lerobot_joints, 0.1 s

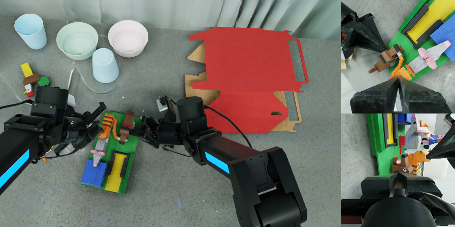R joints 17 140 82 12 -48 51, 461 30 56, 20 85 -49, 12 47 87, 0. L joints -8 120 76 -19 26 -47, 449 110 100, 31 -49 -81, -43 69 -58, 0. Camera 168 6 853, 40 -9 -91, -2 -100 8
{"right_j1.pos": 17.4, "right_j2.pos": 140.0, "right_j3.pos": 82.2, "right_j4.pos": 12.0, "right_j5.pos": -48.3, "right_j6.pos": 51.0, "right_grip.pos": 0, "left_j1.pos": -8.3, "left_j2.pos": 119.8, "left_j3.pos": 75.5, "left_j4.pos": -18.8, "left_j5.pos": 26.3, "left_j6.pos": -46.7, "left_grip.pos": 0}

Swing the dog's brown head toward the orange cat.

{"right_j1.pos": 17.5, "right_j2.pos": 139.9, "right_j3.pos": 82.1, "right_j4.pos": 12.1, "right_j5.pos": -48.9, "right_j6.pos": 51.0, "right_grip.pos": 0, "left_j1.pos": -8.3, "left_j2.pos": 119.8, "left_j3.pos": 75.5, "left_j4.pos": -18.8, "left_j5.pos": 26.3, "left_j6.pos": -46.7, "left_grip.pos": 0}
